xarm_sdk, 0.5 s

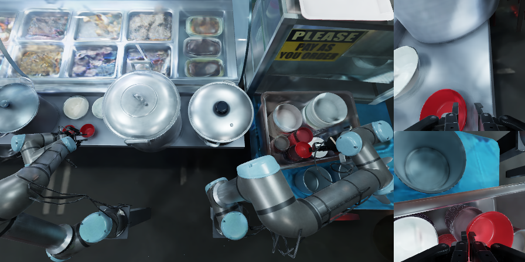R 333 -691 231, 0 32 -95, -1 95 32, 4. L 454 502 52, 30 -55 -78, -95 -9 -31, 25. Camera 112 -132 1242, 30 -1 -95, -1 -100 0
right.set_servo_cartesian([333.4, -691.4, 231.1, 161.3, -0.1, -179.6])
right.set_gripper_position(42)
left.set_servo_cartesian([453.6, 501.8, 52.3, -158.6, -33.3, -96.9])
left.set_gripper_position(245)

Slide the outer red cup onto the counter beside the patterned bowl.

right.set_servo_cartesian([331.2, -693.2, 253.9, 161.7, 0.0, -179.5])
right.set_gripper_position(2)
left.set_servo_cartesian([451.2, 508.8, 72.5, -158.3, -33.1, -97.0])
left.set_gripper_position(250)
